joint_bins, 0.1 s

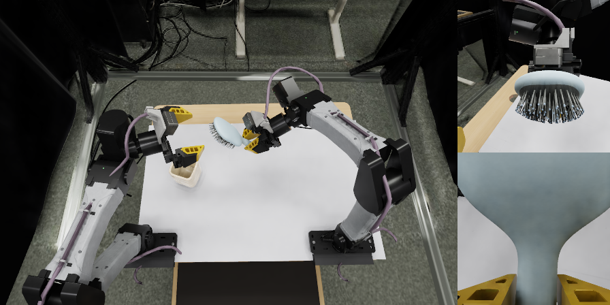R joints 26 106 82 -53 -60 -68, 274 -15 186, -28 82 -49, 96 27 -11, 24. L joints -9 58 44 -6 60 13, 257 127 306, 34 -93 -16, -93 -36 6, 94. Camera -37 34 900, 37 1 -93, -1 -100 -1

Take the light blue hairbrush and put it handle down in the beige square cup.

128 128 127 129 128 129 0 127 130 127 133 130 127 255
